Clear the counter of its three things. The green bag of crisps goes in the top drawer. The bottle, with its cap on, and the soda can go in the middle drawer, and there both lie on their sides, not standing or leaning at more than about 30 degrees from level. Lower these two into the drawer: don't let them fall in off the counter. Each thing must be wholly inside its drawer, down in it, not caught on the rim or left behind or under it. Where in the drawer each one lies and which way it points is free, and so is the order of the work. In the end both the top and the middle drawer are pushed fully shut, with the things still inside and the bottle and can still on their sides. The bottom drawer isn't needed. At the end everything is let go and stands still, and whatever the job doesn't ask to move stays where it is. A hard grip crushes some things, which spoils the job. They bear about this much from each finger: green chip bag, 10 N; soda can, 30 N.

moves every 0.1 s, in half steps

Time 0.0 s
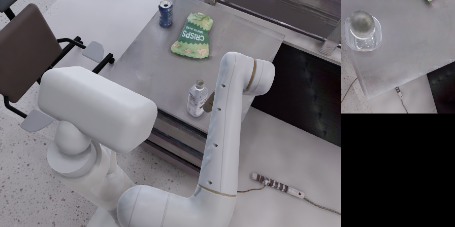C565 R547698363502592540429530436183e496664260

R501510471496496498489
R502520442491494496489
R505522424491496496494
R504514446493498497500
R501520448492498495492
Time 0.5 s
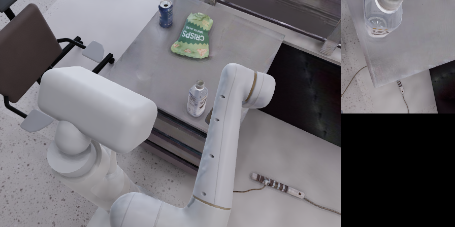C565 R547703352502594534433527431171e491663255

R494532440490494495492
R492534432490494495500
R494522452494498494500
R487526456494498494494
R480538451491496494494
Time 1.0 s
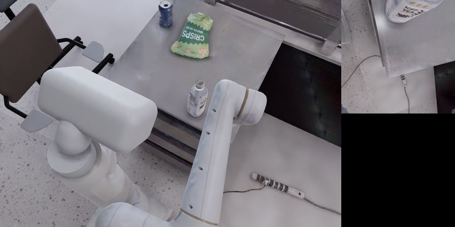C565 R545710341505596528438525426163e484662249

R477544444489496493500
R485530460492496495500
R484532463492498495495
R477544458491496494495
R472548451490496492500
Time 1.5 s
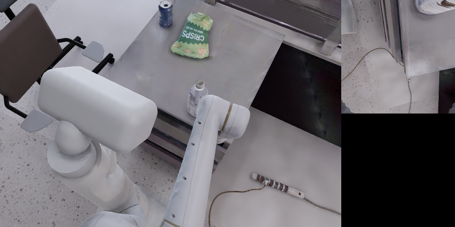C565 R539721330508598520442521421156e474662243

R480532463493498493500
R482534467493498493500
R478548464491496494500
R475556459490496492500
R482538471494498494500
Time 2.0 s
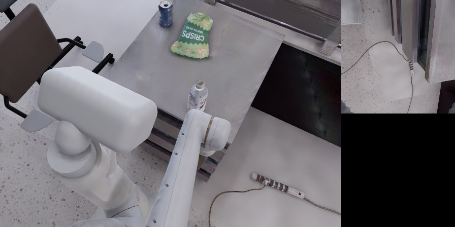C565 R533734321513598513446518418155e464662239

R485540476494500494494
R484556477493498493494
R480564470493498493500
R485542479495500496500
R488544484494500494500
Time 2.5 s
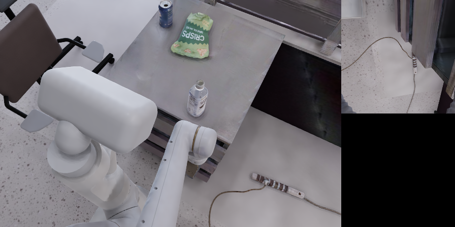C565 R529747316518598509449517416150e458662238

R488560488496500493500
R485570483496500493500
R489548486497500495500
R492548491495500496500
R493560497496500493500
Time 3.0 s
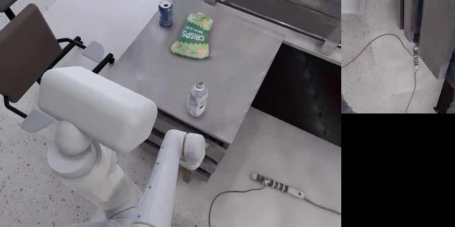C565 R527762315523597506449517415150e457662239

R489572497497500495500
R489552497
R491552501496498498500
R495564508497498495500
R491574508497498495500
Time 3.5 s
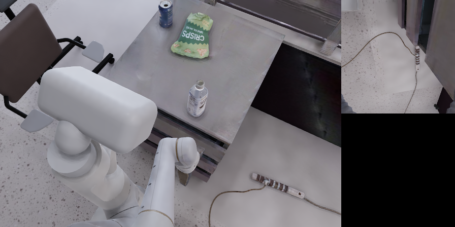C565 R525777315528596504449518416150e463662243

R491554505
R493554507499498498500
R495564510501498497500
R491576508498496497500
R491554505
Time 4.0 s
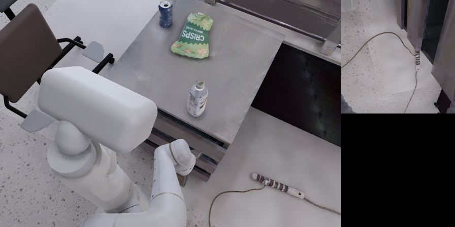C565 R525791316531595504449521416150e472661249

R493554507500496500500
R497564511503498498500
R491576508501498497500
R490556506
R493556507500494500500
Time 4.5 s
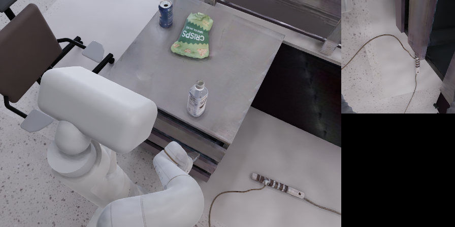C565 R524806318534594506450524417150e488663260

R497566511
R494578509501496502500
R493556504
R494556501500496500500
R499566510505498497500e579540576
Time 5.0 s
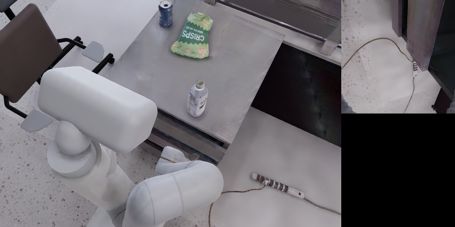C565 R525821321536593511451529418150e504669274

R494578506504496500500
R492558502
R491550501500498504500
R497544507504498502500
R498540501
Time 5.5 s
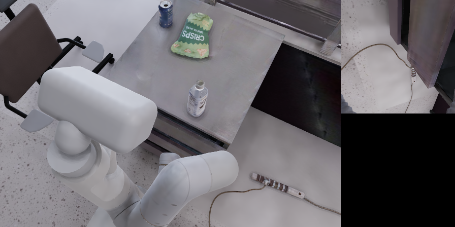C565 R525833322536592515453532418150e520679287

R499534498503500501500
R500526500
R500522496
R502518496
R502516499
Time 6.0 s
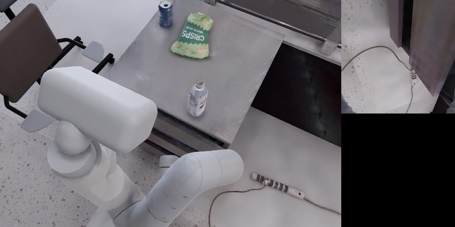C565 R525839323536592516453533418150e527686292

R500514500502502499500
R500512500
R497514499
R500510500
R502506499e506506491
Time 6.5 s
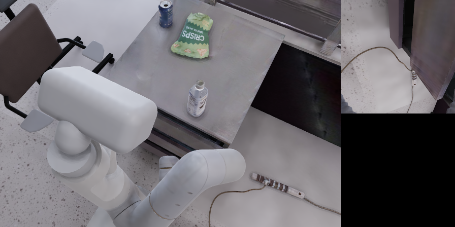C565 R525842323537592517453534419150e531690294

R502502499e503502489
R501500497
hold
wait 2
R515504524503500501500
R530508549504500500500
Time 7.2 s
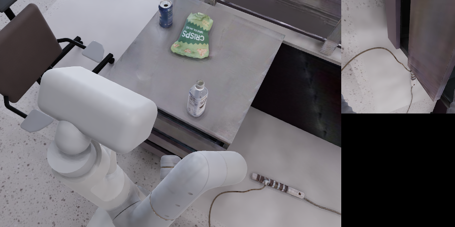C565 R527843326537591518452535419150e532690293

R521508539
R517508543502498499500
R527510556503498498500
R517508543
R505520520497498502500
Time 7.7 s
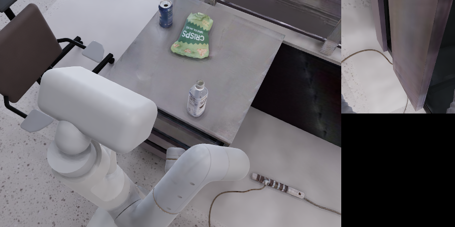C565 R533845336538590519452537420150e534693299

R503534512491496505500
R500540516488498507500
R500540516488498507500
R488522496488498507500e507512519
R477502470486498508500e495492499
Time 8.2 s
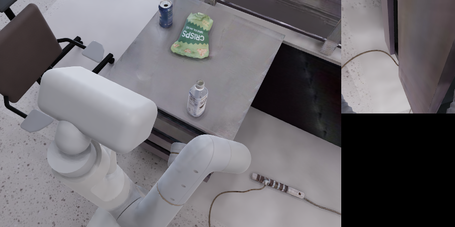C565 R533852336532594510451526417150e537697306

R469490458486498508500
R470486448485500509500
R463488436483498510500
R462490430481498511500
R472492451485498507500
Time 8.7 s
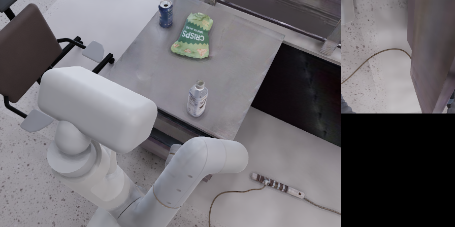C565 R525849322524597497449510415151e533691303

R475494452489498505500
R468492444490496506500
R470494448490498506500
R471496445491498505500
R467496438493498504500e498498471
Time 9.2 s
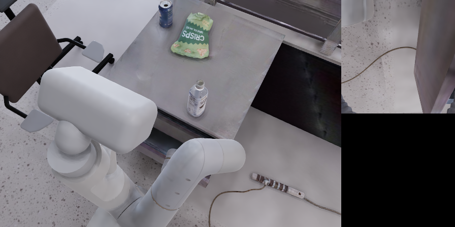C565 R518847310521597490450502414151e530689301

R467496434491500505500e500500465
R468498435494500506500
R467498431493500504500
R468498428493500504500
R471498429493500504500
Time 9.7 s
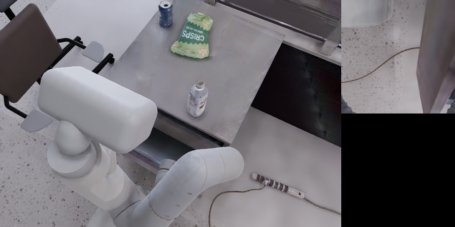C565 R510846297518597486450497413151e529689295

R470498427493502504500
R473498430493502504500
R484500451
R489500455
R488500453
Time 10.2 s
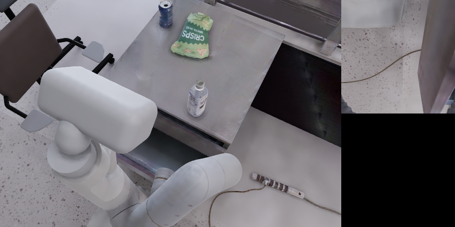C565 R504845286515598484450493413151e529689288

R488500453494502501500
R493500462493502500500
R495500465e504506479
R496502467e502506476
R497502469
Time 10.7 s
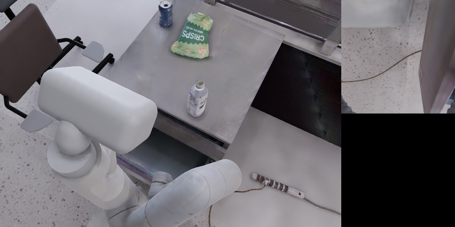C565 R501845281515597482450492414151e529690283

R497502469
R499500468
R500500469494502501500
R501500471
R503502475
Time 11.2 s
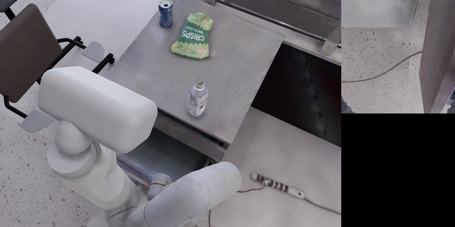C565 R500845279514597482450491414152e528690281

R504502476497500499495
R504502479497502499505
R504502479
R505500478
R506500480
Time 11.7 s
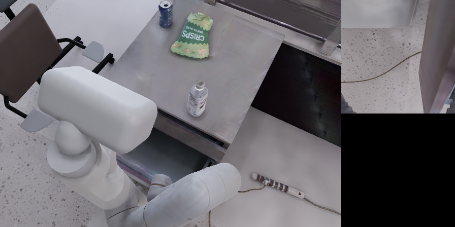C565 R499845278514597482450491414149e528690280

R506500480
R507500481
R507500481
R515462509498500497500
R525424536501500495500
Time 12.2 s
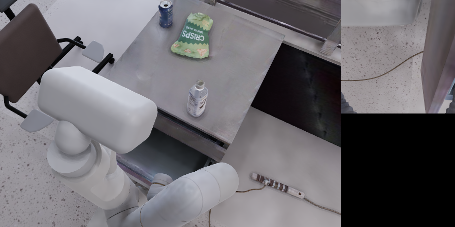C565 R500840278513597480449489415148e521684278

R550406566504488488505
R564402566504478484500
R572404564501470483490
R574404560499468479495
R568402557501466478494
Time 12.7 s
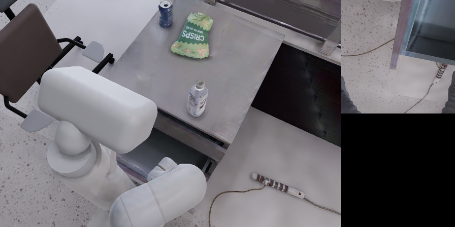C565 R513819290526595482466491406137e491664267

R559400555503466482500
R552394550505468481495
R544390548509468480500
R533386543512470481500
R528384534514472480500
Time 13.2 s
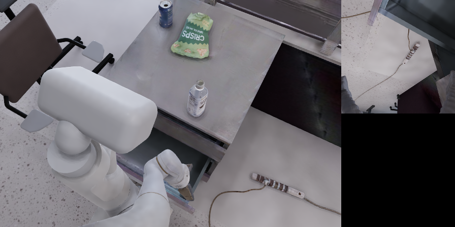C565 R525790303545589498501498400132e461663244

R522384531516470481500
R517382527518470480500
R513382525519472481500
R508382525519472481500
R504384530519472481500
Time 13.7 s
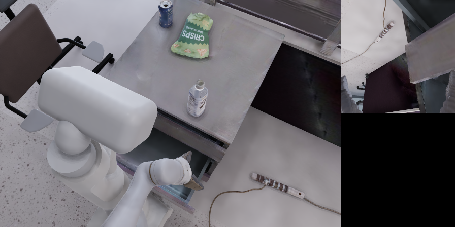C565 R528762310555580524530508405132e433672225

R502386534519470481500
R498390546517468482500
R494392555516466483500
R487398564514464484500
R486402569511464484500
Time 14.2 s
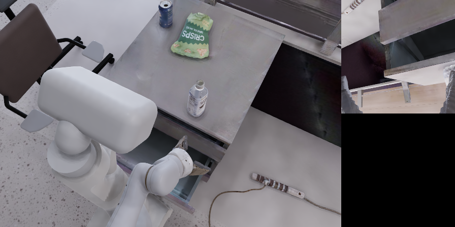C565 R527736322555567550558512420132e430681212

R481406577508462483500
R478410584508462483500
R475416590507464484500
R476420595502464485500
R473430598501464486500
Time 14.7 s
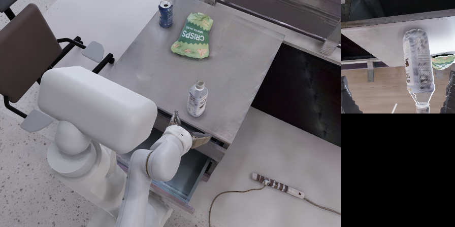C565 R522714342546557568582504442132e445681209

R471438602501464486500
R480466564500478493500
R491492524500492500500
R499500505e499496505
R499500505e496496505
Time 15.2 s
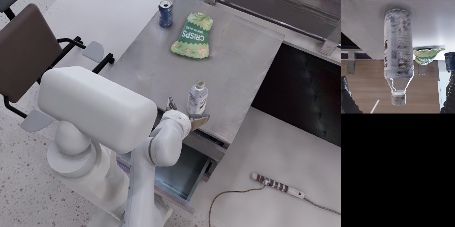C565 R519708353539555574588500453132e455678213

hold
hold
hold
R512516523
R523532545
R519532531
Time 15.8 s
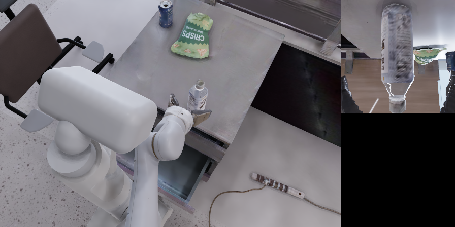C565 R521711358539555574589500453132e457674218

R519534528
R525536541
R526542543
R523538538
R513522520498500501493
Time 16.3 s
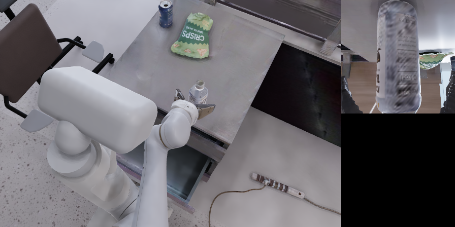C565 R526718367539555574588500453130e461668227

R505510504498500501493
R502500499500500500486
R502500499500500500486
R502500499500502500486
R502500499500502500486
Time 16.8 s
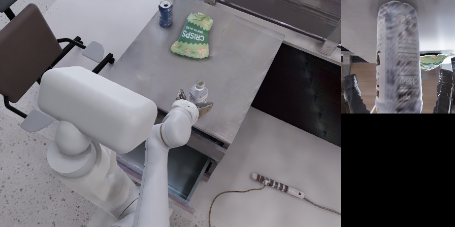C565 R526719368539555574588500453109e462668228

R500500500500500500486
R500500500500500500486
R502500499500500500486
R502500499500500500486
R500500500500500500486
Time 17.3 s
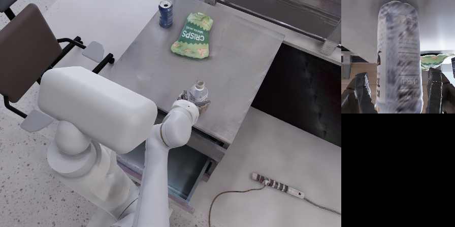C565 R527719368539555574588500453079e461668228

R498500501500500500486
R498500501500500500486
R500500500500500500486
R500500500500500500486
R500500500500500500486
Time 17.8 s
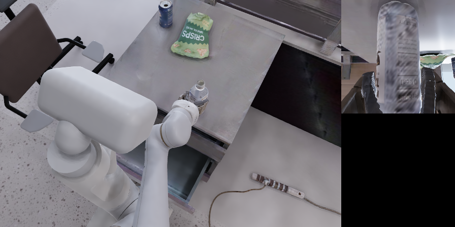C565 R527719368539555574588500453064e461668228

R500500500500500500486
R500500500500500500493
R500500500500500500493
R497470495500500500493
R494440490
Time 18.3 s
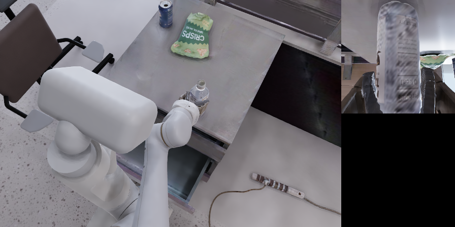C565 R527716366540556573588500452063e461668228

R489420493
R487420494
R491450496
R494480501
R497496502
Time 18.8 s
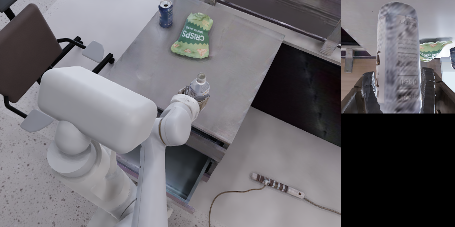C565 R525704365539555573588500453063e461670224

R497496502
R497496502
R497498502
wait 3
R497506472498506508490
R492512441493512516490
R495510426492514517490
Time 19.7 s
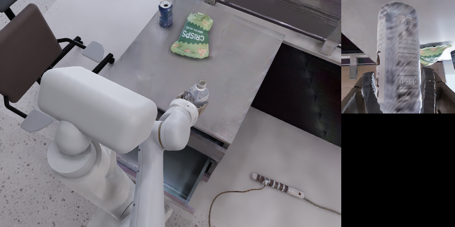C565 R524706358538561569585505448063e459672221

R498502454496510509490
R497510457495512510490
R494524440492516517490
R494522436493518516490
R496532437492520517490
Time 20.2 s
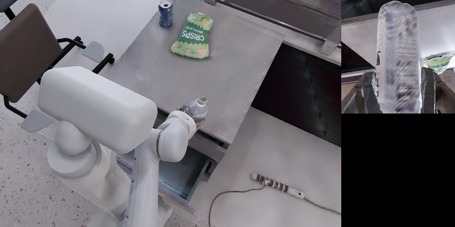C565 R521710346537569562579512440063e454674217

R493542439491520520490
R494540448492518517490
R492546456493520516490
R488558461493522516490
R488562461491520515490
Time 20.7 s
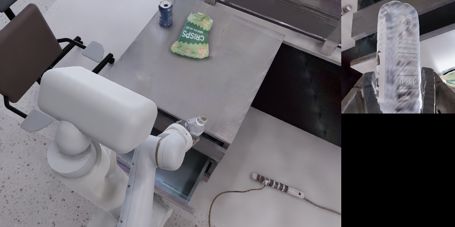C565 R518723334534580550564520426063e448675216

R487564471492518514490
R486570481494518513490
R488574484492518514490
R494550487494514509490
R494550494495512508490
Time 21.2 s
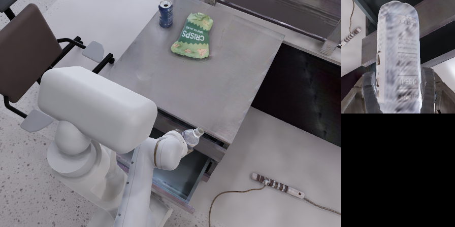C565 R514737331531585542552522417063e445674218

R489564497495516510490
R486578497493516511490
R493554497494510506490
R493552497494512506490
R489564502496516509490
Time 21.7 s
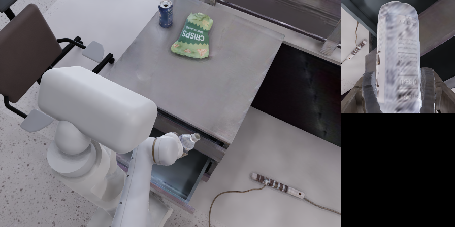C565 R511753332529589536539523411063e447670224

R488576500493514511490e528480534
R493554497493510507490e525486525
R491554501494508506490
R485564507495512508490
R485576502493514511490
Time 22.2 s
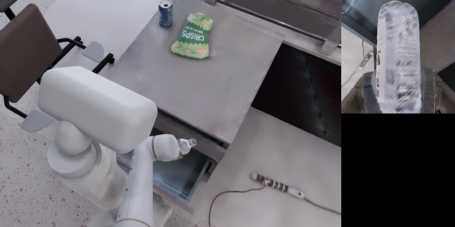C565 R507768333526592529527522406063e454666232

R492554498495510508490
R492554498495510508490
R489564502494514509490
R486576499493514511490
R487554498495508508490
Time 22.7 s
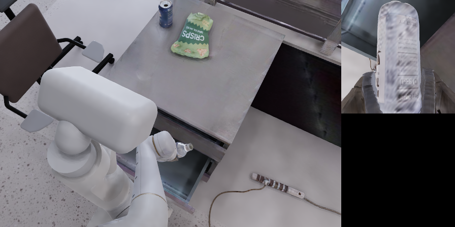C565 R504782335522595524516520403063e465662244

R488554500495508508490
R483566506496512512490
R475576506495510515490
R483554503496506509490
R482552504495506510490
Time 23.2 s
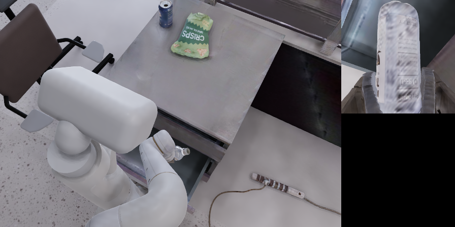C565 R501796336517597520504519402063e478662256

R477564509497510514490
R471574511496508516490
R479552504497504511490
R475552506498504513490
R473562509500508516490
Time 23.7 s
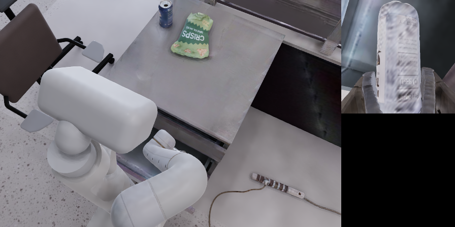C565 R496810340507598519494520402063e493664271

R466572509498510520490
R476550503497506514490
R473548505499504514490
R468558513503508520490
R461568510501510525490
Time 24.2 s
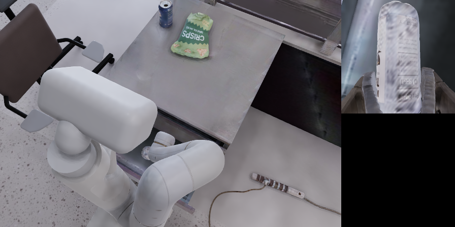C565 R489824344494598521485520403063e510671286

R475548501502508518490
R472546503503508520490
R464552515506510525490
R461558512504512526490
R461558510506512525490
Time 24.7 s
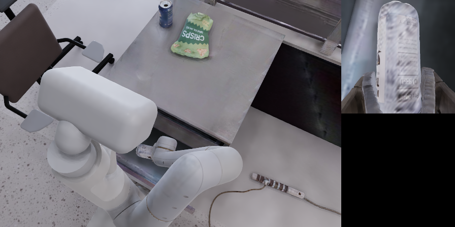C565 R481836349479594527476522406063e529689292

R457560514508512528490
R461556512505512527490
R461554512505510527490
R465550512506510525490
R471546506504510521490
